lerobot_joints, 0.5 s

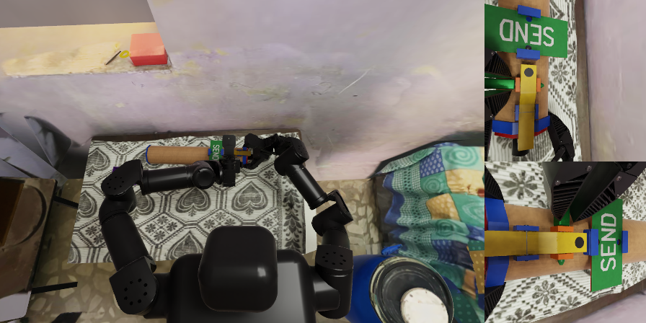R joints -38 -22 39 -83 11 33 72, 513 -30 35, 5 64 -76, 100 -7 1, 84. L joints -83 32 -100 -111 131 5 76, 478 25 101, 52 -2 -85, -6 -100 -2, 15. Camera 72 -13 1153, 35 -1 -94, -4 -100 -1
{"right_j1.pos": -38.5, "right_j2.pos": -21.7, "right_j3.pos": 39.3, "right_j4.pos": -83.4, "right_j5.pos": 10.9, "right_j6.pos": 32.5, "right_j7.pos": 71.7, "right_grip.pos": 89, "left_j1.pos": -82.6, "left_j2.pos": 31.9, "left_j3.pos": -100.3, "left_j4.pos": -110.9, "left_j5.pos": 130.9, "left_j6.pos": 5.3, "left_j7.pos": 75.6, "left_grip.pos": 16}

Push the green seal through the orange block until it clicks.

{"right_j1.pos": -38.4, "right_j2.pos": -21.6, "right_j3.pos": 39.4, "right_j4.pos": -83.5, "right_j5.pos": 10.7, "right_j6.pos": 32.7, "right_j7.pos": 72.1, "right_grip.pos": 71, "left_j1.pos": -82.8, "left_j2.pos": 32.1, "left_j3.pos": -99.9, "left_j4.pos": -110.7, "left_j5.pos": 130.0, "left_j6.pos": 4.8, "left_j7.pos": 75.5, "left_grip.pos": 36}
